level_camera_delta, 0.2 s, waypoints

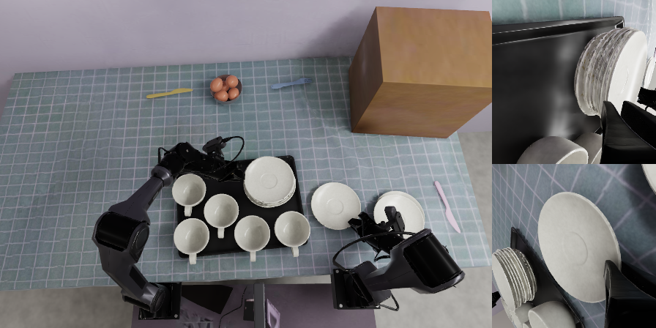R 315 1003 198, -41 74 53, 45 67 -59, 6. L -38 933 330, 69 72 -1, 72 -69 -4, 14. Camera 1033, -2 93 37, 100 2 0

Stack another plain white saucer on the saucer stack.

R498436513512499507494 L455471498506492507501
